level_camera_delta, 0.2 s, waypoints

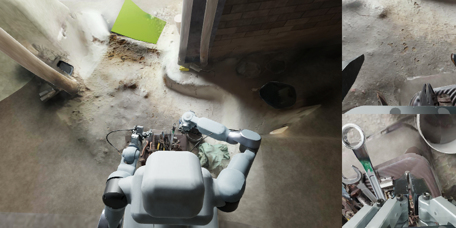R 89 1370 356, -7 100 -3, 93 6 -37, 5. L -193 1302 391, 14 60 79, 98 1 -18, 101. Camera 1533, 0 94 35, 100 0 0

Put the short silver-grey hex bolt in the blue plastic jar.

R506499531502501500495
